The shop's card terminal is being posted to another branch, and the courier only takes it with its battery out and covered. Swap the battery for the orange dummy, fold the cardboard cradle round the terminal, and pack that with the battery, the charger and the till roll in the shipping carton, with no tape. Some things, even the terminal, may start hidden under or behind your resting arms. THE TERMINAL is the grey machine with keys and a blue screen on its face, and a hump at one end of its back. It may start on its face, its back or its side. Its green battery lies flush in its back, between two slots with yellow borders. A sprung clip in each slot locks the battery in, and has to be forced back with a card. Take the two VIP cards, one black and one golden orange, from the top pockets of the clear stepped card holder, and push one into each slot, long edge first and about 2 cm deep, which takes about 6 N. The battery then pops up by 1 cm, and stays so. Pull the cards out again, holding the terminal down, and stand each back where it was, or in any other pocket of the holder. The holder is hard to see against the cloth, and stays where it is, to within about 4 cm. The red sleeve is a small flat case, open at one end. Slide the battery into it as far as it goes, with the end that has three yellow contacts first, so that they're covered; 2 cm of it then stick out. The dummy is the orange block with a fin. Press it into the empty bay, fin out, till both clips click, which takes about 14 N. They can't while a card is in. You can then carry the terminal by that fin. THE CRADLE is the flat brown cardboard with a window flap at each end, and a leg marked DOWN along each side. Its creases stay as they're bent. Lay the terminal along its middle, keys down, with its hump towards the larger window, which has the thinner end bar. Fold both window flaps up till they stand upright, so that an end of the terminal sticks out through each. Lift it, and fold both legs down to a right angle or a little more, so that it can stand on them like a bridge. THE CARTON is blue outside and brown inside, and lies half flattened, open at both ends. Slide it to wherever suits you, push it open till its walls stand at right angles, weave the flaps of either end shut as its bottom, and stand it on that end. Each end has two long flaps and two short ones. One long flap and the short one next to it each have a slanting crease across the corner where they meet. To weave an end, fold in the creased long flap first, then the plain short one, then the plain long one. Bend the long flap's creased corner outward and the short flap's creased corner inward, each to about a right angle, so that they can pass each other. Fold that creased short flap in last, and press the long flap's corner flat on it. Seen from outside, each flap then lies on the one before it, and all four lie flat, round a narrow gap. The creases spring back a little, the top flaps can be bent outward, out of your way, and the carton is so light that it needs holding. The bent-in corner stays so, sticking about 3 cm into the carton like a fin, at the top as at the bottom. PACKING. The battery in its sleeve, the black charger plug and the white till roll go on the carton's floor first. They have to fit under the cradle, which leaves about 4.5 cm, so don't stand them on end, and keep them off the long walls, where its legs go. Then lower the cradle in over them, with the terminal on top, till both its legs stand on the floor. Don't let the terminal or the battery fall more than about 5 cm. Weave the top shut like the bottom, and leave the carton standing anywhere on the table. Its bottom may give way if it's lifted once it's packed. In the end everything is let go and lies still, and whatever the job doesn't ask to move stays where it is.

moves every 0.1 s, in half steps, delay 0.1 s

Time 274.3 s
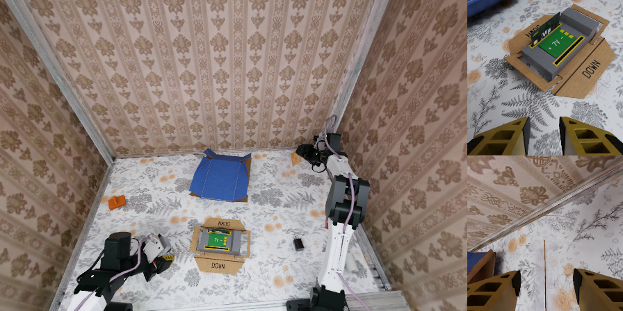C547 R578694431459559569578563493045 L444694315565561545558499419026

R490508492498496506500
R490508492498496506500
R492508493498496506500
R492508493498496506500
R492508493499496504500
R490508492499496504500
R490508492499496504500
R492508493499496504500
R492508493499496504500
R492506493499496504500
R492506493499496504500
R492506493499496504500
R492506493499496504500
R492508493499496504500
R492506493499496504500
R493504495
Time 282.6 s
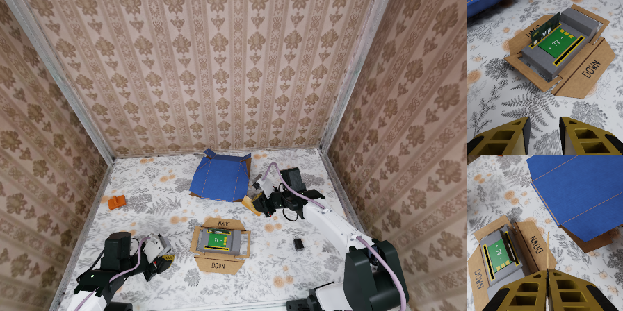C547 R514679353428563529553523582001 L444694315565561545558499419026

R459508443512480483500
R445512434512476483500
R457506449514480486500
R459504454515482486500
R456504457517480487500
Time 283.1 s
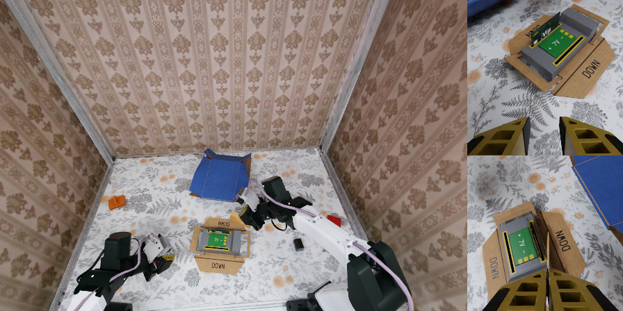C547 R503683342429568520542517589001 L444694315565561545558499419026

R442508448517474487500
R454504462517480489500
R454512469517482489500
R447520470515480486500
R438524465515476486500
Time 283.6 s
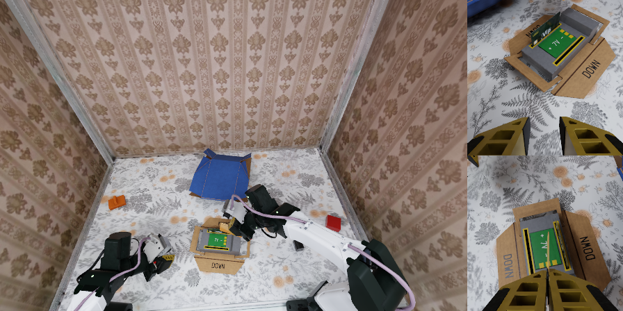C547 R493686332431572512528511595001 L444694315565561545558499419026

R447516477517480489500
R453506494519486494500
R456498505520488498500
R455496507519490500500
R459496509516490502500
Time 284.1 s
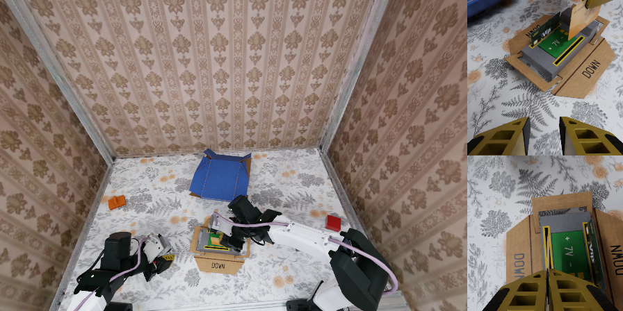C547 R485694325437577505517508598001 L444694315565561545558499419026

R463490508516492502500
R466486511516492503500
R471482511516494503500
R474484512516494503500
R479488512513496505500
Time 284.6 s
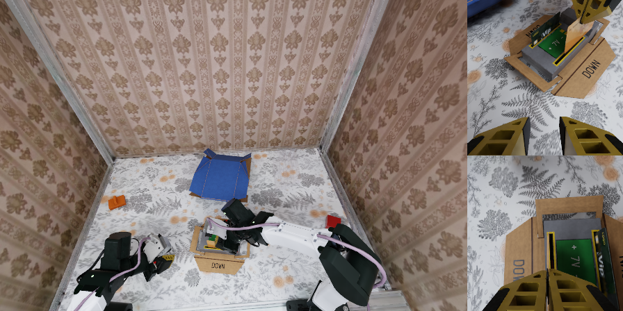C547 R482698325438578504513506599001 L444694315565561545558499419026

R481492512513496505500
R483496511511498504500
R487494508512498502500
R490494505510498501500
R493494502508498501500
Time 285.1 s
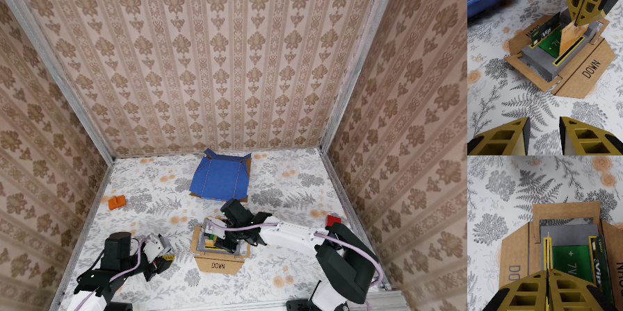C547 R480698326436577505513504599001 L444694315565561545558499419026

R493496502508498501500
R494496500508498501500
R496496501507498498500
R496498499507498498500
R496498499507498498500
